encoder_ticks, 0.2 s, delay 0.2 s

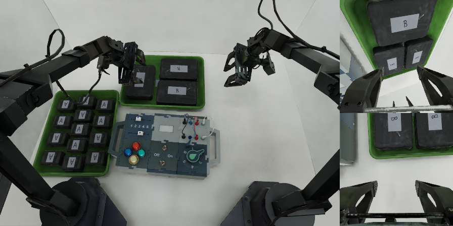R joints 3 22 5 22 61 89, 443 -193 152, 3 36 -93, 99 -10 -1, 66. L joints -12 19 9 -27 46 -77, 457 124 158, 22 -39 -89, 95 -11 28, 66. Camera -3 0 746, 44 3 -90, 1 -100 -2
2087,2293,2109,2296,2739,3063,66,1907,2265,2152,1738,2567,1176,66

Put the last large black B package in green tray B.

done
